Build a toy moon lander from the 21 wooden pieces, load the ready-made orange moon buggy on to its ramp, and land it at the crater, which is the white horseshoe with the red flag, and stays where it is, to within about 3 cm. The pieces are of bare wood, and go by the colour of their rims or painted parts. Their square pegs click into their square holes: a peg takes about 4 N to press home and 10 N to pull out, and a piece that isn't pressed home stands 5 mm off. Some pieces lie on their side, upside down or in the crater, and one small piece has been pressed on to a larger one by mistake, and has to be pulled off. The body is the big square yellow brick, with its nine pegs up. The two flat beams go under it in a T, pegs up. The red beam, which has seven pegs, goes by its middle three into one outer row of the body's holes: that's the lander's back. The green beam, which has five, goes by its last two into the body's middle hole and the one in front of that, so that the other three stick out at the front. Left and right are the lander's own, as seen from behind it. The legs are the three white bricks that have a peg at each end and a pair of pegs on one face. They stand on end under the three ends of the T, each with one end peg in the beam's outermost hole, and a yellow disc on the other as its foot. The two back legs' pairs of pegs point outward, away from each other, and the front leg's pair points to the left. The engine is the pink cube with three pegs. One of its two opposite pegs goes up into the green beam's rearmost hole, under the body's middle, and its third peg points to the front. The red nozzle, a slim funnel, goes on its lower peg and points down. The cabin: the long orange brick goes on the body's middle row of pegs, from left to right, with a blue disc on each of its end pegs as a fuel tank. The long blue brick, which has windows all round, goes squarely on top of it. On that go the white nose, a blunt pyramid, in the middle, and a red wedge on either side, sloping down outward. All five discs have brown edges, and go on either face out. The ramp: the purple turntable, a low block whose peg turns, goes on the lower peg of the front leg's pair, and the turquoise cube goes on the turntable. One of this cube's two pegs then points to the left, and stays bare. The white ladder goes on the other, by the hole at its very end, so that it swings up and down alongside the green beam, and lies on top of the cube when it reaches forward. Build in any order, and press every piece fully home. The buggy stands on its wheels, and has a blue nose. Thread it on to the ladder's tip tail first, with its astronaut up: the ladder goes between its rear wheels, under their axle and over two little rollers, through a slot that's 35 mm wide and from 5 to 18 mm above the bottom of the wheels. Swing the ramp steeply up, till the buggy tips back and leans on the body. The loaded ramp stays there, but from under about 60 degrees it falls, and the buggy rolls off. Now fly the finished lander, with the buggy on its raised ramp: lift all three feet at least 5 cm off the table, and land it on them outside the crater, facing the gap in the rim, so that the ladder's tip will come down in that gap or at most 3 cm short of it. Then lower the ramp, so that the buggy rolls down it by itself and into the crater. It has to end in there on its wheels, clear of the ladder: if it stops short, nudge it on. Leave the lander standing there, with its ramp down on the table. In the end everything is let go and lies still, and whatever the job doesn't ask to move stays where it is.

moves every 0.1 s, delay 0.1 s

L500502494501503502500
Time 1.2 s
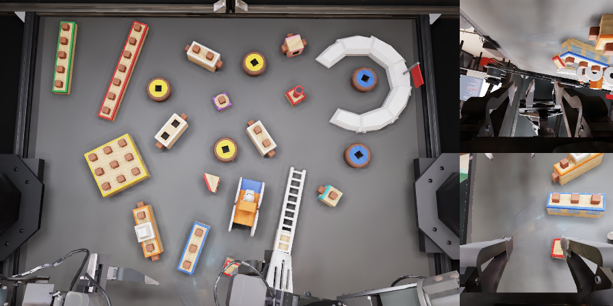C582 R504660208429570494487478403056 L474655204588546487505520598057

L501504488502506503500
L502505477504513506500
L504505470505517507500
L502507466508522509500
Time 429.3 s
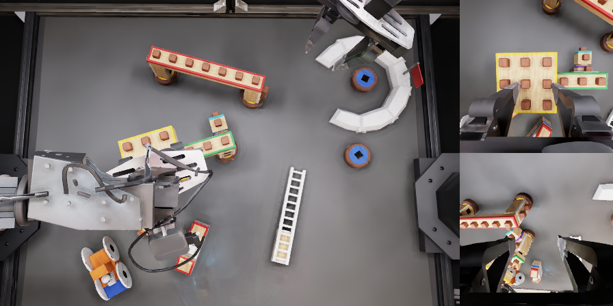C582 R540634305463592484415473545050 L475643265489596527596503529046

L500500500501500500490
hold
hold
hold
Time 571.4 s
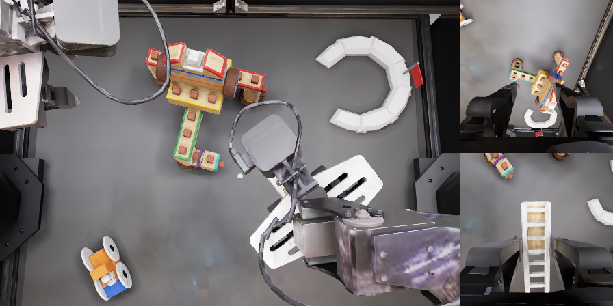C582 R528619250493597523424510436031 L456602283516598508486494599050

R504493502
R502495502
R501496502
R500495502
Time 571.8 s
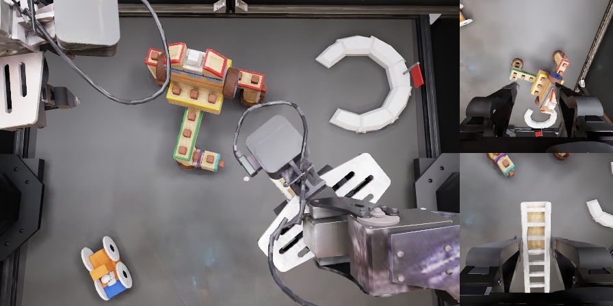C582 R529619250493597523425510435031 L456602283516598508486494599050

R500496503
R500498502
R500498501
hold
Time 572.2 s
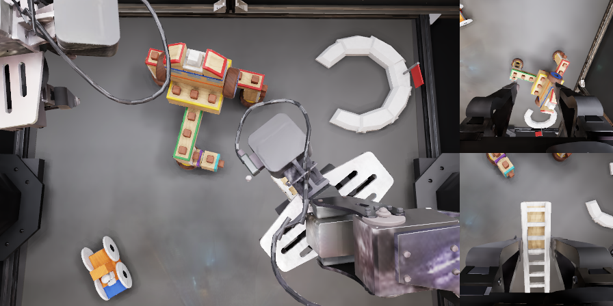C582 R529618250492597524425510435031 L456602283516598508486494599050

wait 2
R494502501499504501490
R489504502498507501490
R479510503497513501490
R472516505496518501490
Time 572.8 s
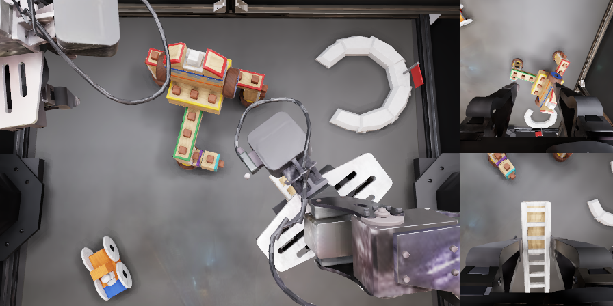C582 R526618250492597523421508440031 L456602283516598508486494599050

R463523509495525501490
R457528511494529501490
R454533513494531501490
R456536515494532500490
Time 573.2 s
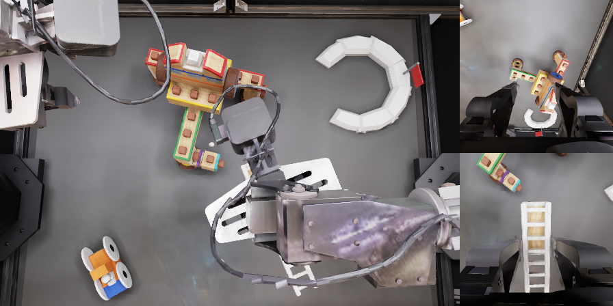C582 R512627252497598518405503469031 L456602283516598508486494599050

R458538516495531500490
R461540517495529500490
R468540516496525500490
R474539514496521500490
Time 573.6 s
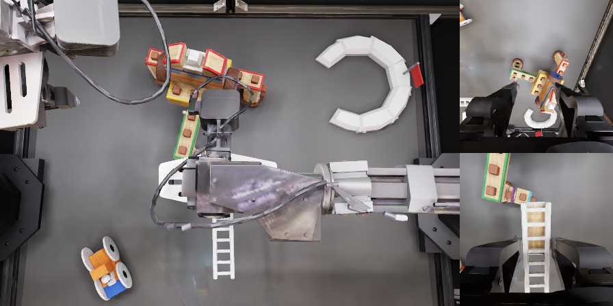C582 R499640257503599513400502504031 L456602283516598508486494599050

R482535511497516500490
R487532508498512500490
R492527506499507501490
R495523505499504501490
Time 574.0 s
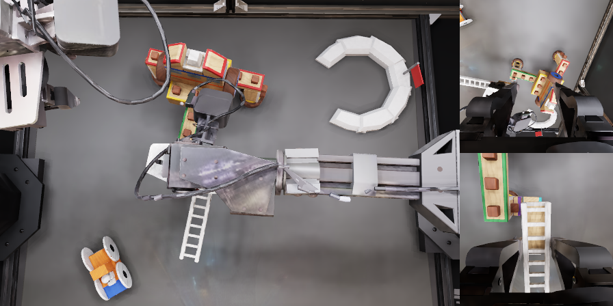C582 R493651259504599511402502519031 L456602283516598508486494599050

R499521502
R502520502
R503516502
R502512502
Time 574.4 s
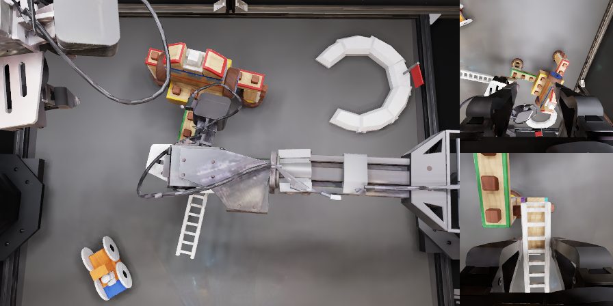C582 R493656259503599510402501520031 L456602283516598508486494599050

R502509502
R502507502
R502505502
R503506502
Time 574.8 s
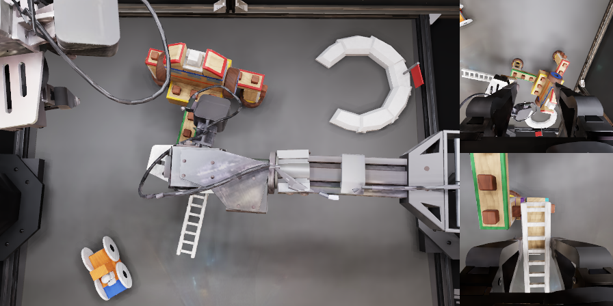C582 R493657259503599510402501520031 L456602283516598508486494599050

R503505502
R503504502
R502503502
R501502501
R501502501
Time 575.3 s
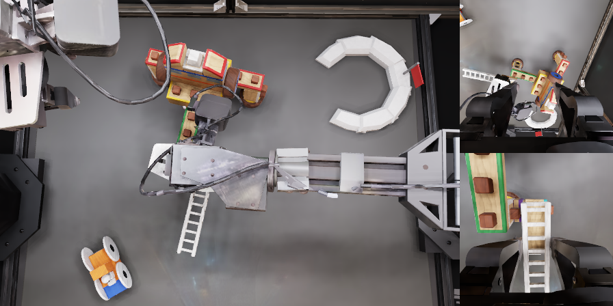C582 R493658260504599510402502521031 L456602283516598508486494599050

hold
hold
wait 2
R499501501500502500490
R499503502
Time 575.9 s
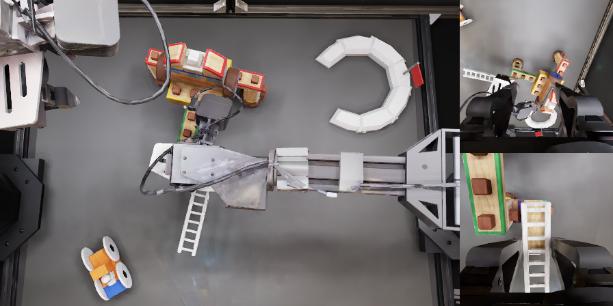C582 R493659260504599510402502522031 L456602283516598508486494599050

R499502501
hold
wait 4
R499499500500501501490
R498499501
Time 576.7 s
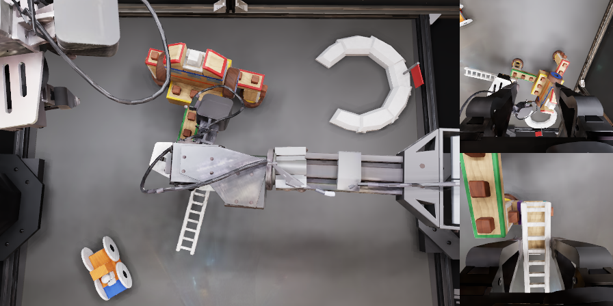C582 R493660260504599509403502523031 L456602283516598508486494599050

hold
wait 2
R500500500
R500502500
R501504501500501499490
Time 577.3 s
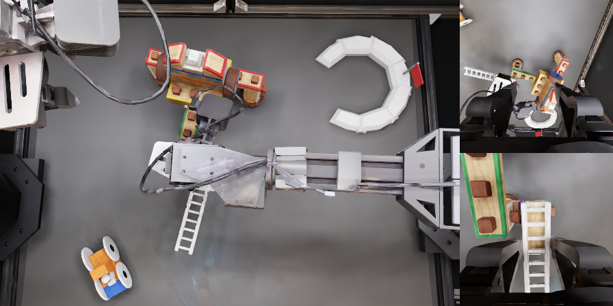C582 R493660260504599509403501523031 L456602283516598508486494599050

R502506499
R501506500
R501505500
R501505500
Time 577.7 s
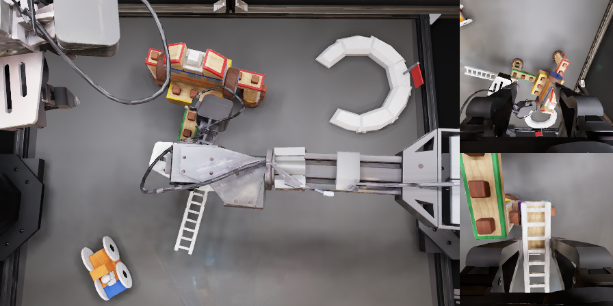C582 R493661260504599509403502524031 L456602283516598508486494599050

R501504500
R501504500
R501504501
R501504500
R501504500
R501504500
R501503500
R500503500
hold
R500498500
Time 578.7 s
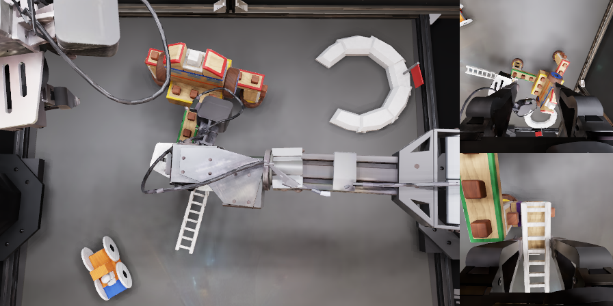C582 R493662260505599509403502524031 L456602283516598508486494599050

R500498500
R499497500
R500497500
R500498500
R500498500
R500498500
R500501498504500498490
R500505496509499497490
R499506494512499496490
R499507495514499495490
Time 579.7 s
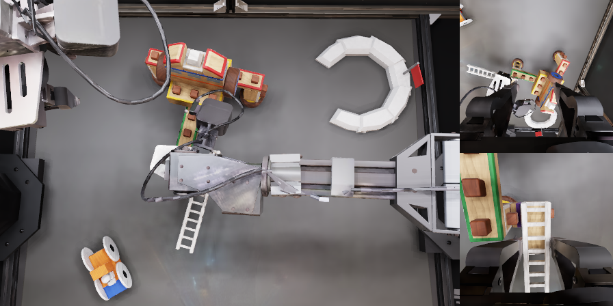C582 R493663260507598517403503525031 L456602283516598508486494599050

R499508496515499495490
R499507496515499496490
R499508497515499496490
R499508498515500495490
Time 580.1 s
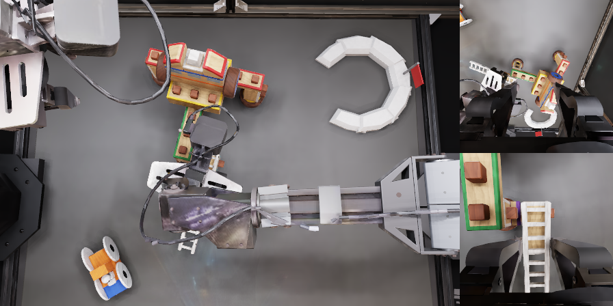C582 R493664259511593534403502525031 L456602283516598508486494599050

R499508498515500495490
R500508499515500495490
R501511504509500496490
R503514510503501497490
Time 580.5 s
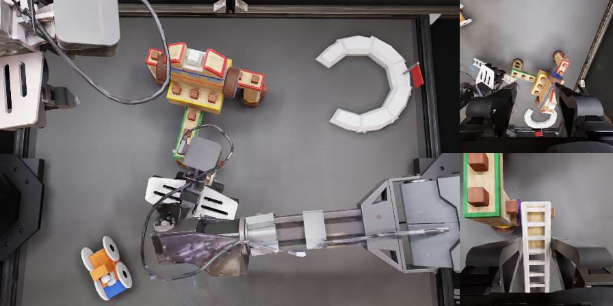C582 R493666258515586548403503525031 L456602283516598508486494599050

R502512509
R504512512498503497490
R506514514496504495490
R505514513497503498490
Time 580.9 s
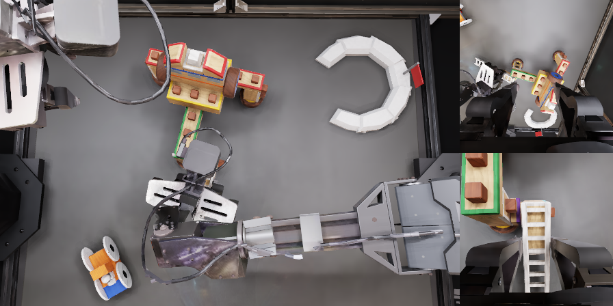C582 R493667258516587547403504526031 L456602283516598508486494599050

R505513513499501502490
R506514514503502499490
R505514515505503496490
R503508509504502496490
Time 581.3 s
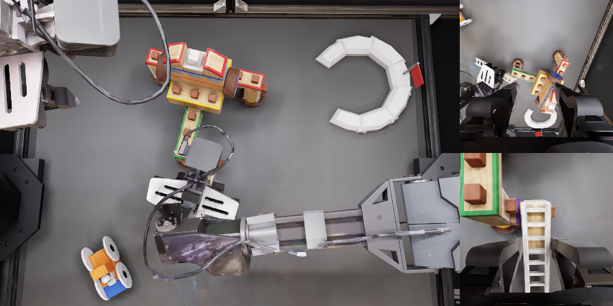C582 R493667258514586548403502525031 L456602283516598508486494599050

R500503503501500499490
R500504502
R501504503
R501504503
R501504503
R501504503
R501503503
R501504503
R501504503
R501504503
R501504503
R501504503
R501504503
R502504504
R501503503
R501504502
R500504503
R501504503
R501501502496500500490 L493501496500500500505
R500499500492498501490 L485502493500500500505
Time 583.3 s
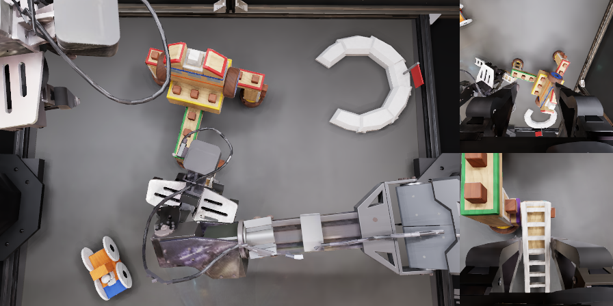C582 R493667258515586548403502525031 L456602283516598508486494599052

R500497501490499502490 L473505485
R500497502489499503490 L465508480499501501500
R500496502489500503490 L464518464499508506500
R500497502489500503490 L468527449499515510500
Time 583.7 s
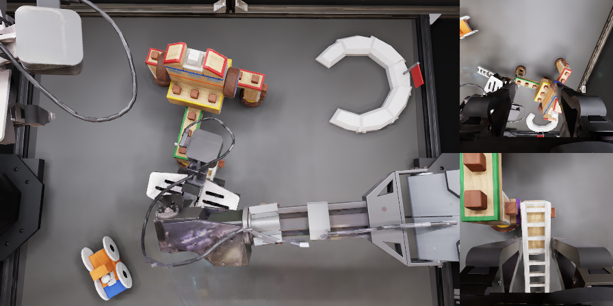C582 R493666259512592537403503525031 L445604276514599507488495599054

R500498501489499503490 L480532438500524515500
R500498501490499503490 L488533436501529518500
R501497501490499503490 L492531439504531519500
R500498501490499503490 L492529442507532520500
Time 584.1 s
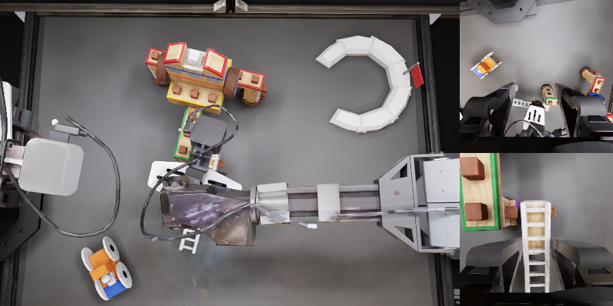C582 R493665259510596526403503524031 L441614254498600506522495597054

R500497501489500503490 L488527445510532519500
R500497502489500503490 L484525447511532518500
R500498501493499502490 L480523451514532516500
R499499500497499501490 L477523455516531516500
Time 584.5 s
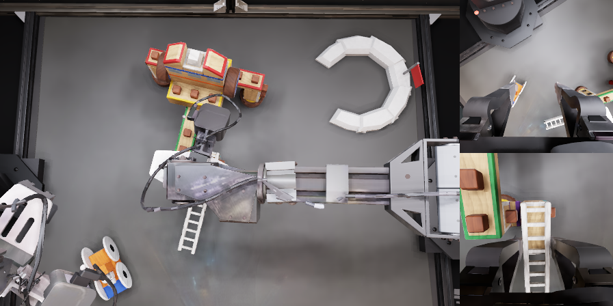C582 R493664260507599514403503524031 L437622235484596522560492580054

L480527459519529516500
L483531462521527517500
L495544467524519520500
L505554471525512522500
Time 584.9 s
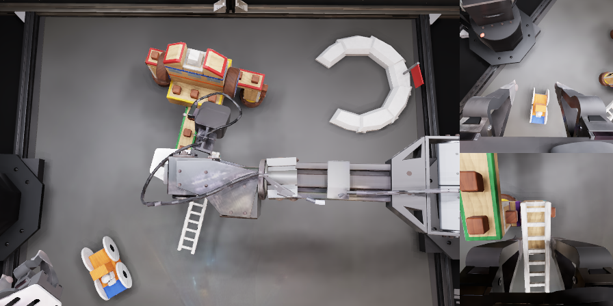C582 R493664260507599514403504524031 L431633220476583549584493553054

L521555474523505520500
L532553473519502517500
L539536473512500510500
L542522473506500505500
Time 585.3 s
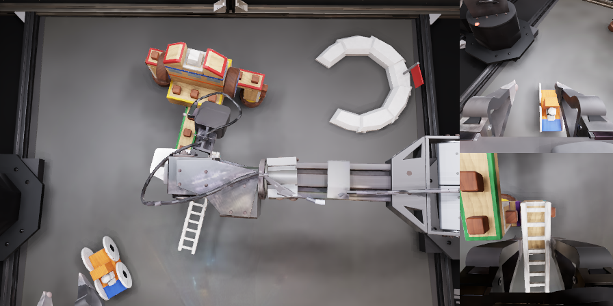C582 R493664260507599514403504524031 L441651210462563568587500549054

L533515486503500502500
L523516497
L510514507
L502511510
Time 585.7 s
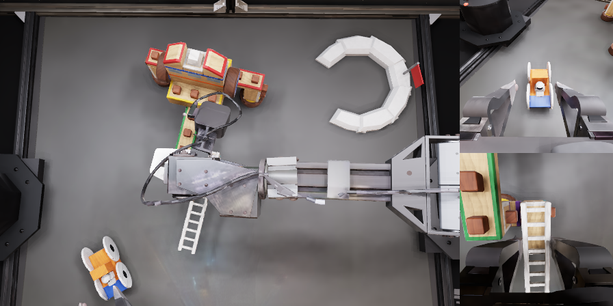C582 R493664260507599514403504523031 L450658207461561569587501548054

L499505509
L498501508
L499497506
L500497505
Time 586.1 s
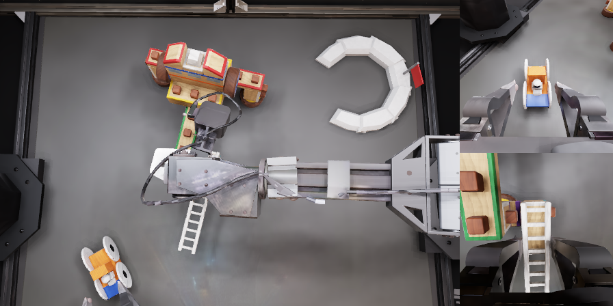C582 R493664260507599514403504523031 L450660208462562569588501548054

L499497505
L499497504
L499497503
L500497501
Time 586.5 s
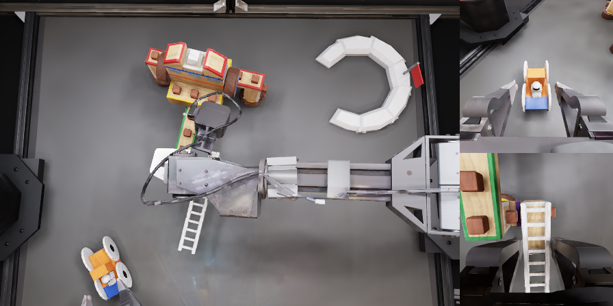C582 R493664260507599514403504523031 L449660209461560569587501549054

L500497499
L501498500
hold
hold
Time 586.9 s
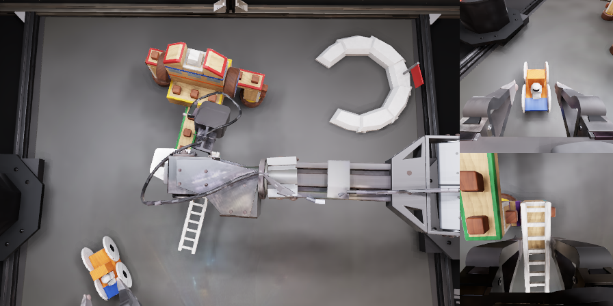C582 R493664260507599514403504523031 L449660209461561569587500549054

hold
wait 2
L498504503
L496507506
L494510510
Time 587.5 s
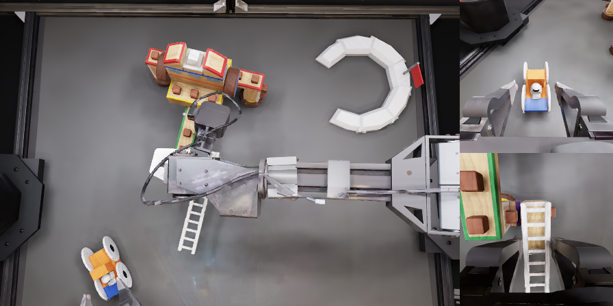C582 R493664260507599514403503523031 L449661210461561569587501548054

L495510511
L495508509
L496506506
L497505505
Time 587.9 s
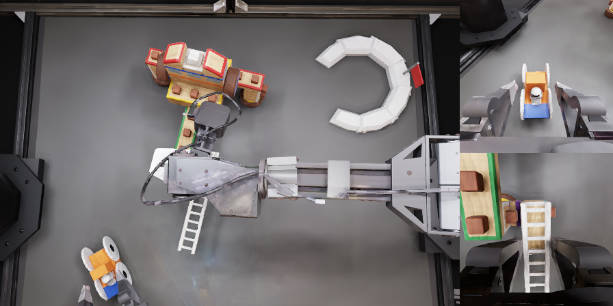C582 R493664260507599514403503523031 L447663213461561569588501548054

L496506506
L496506507
L496506506
L497504505
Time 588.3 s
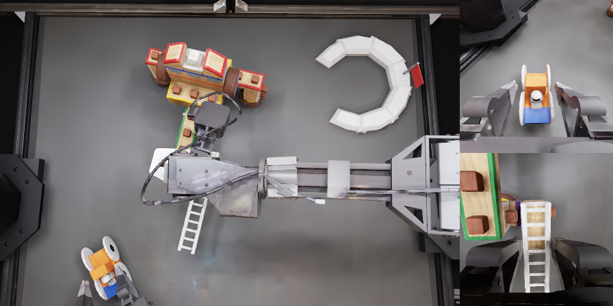C582 R493664260507599514403503523031 L446664215461561569588501548054

L497503504
L499502502
hold
L499501501
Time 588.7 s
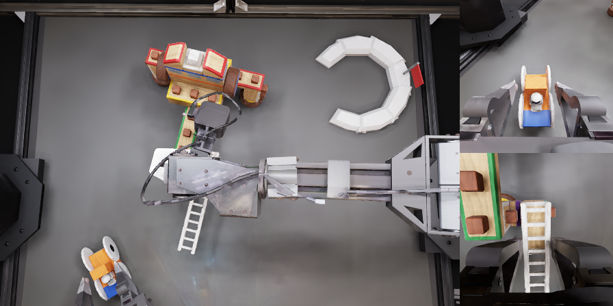C582 R493664260507599514403503523031 L446665215461561569588501548054

L499501501
L499501501
L499501501
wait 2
L500501500500500500460
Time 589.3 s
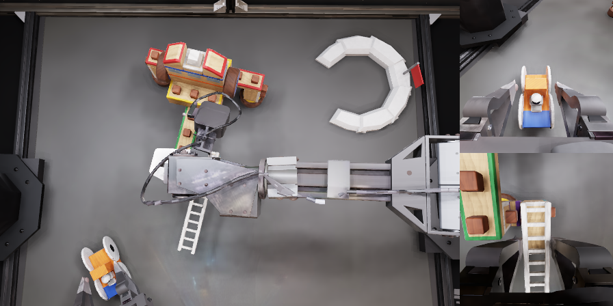C582 R493664260507599514403503523031 L446665215461561569587501549048

L500501500500500500460
L499500500500500500460
L499501501500500500471
L500501500500500500471
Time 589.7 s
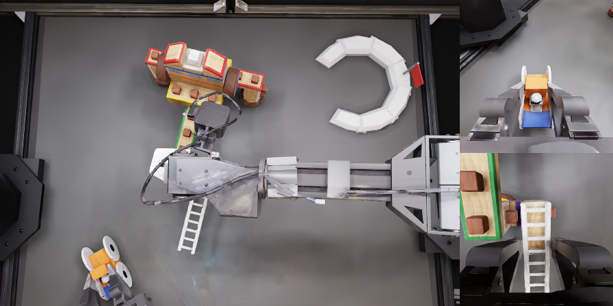C582 R493664260507599514403503523031 L446665216461561569587500549030

L500500499500500500471
L501493500
L500487499
L507475499499504500490
L515467498497508499490
L533469494496519498490
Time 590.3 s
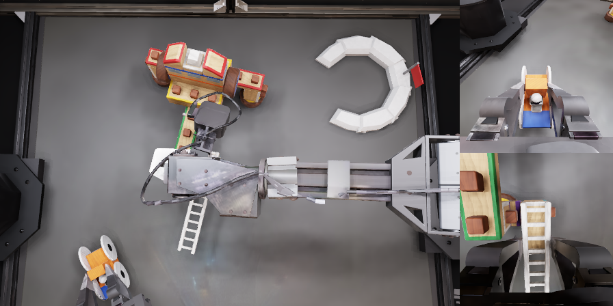C582 R493664260507599514403503523031 L447659216463561570589502545030

L546474491496527497490
L552479487497530496490
L552480483498531496490
L547481482500528497490
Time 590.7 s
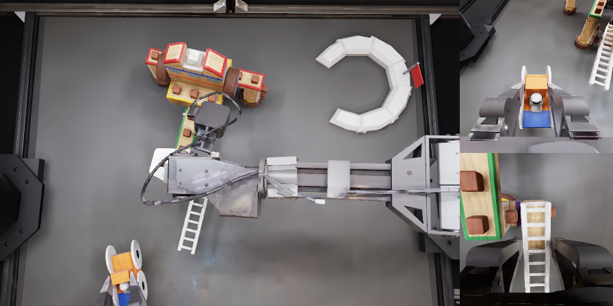C582 R493664260507599514403503523031 L463653214488564576599502514030

L543483482501526497490
L536486484502522498490
L532490485503519498490
L526497489503515498490
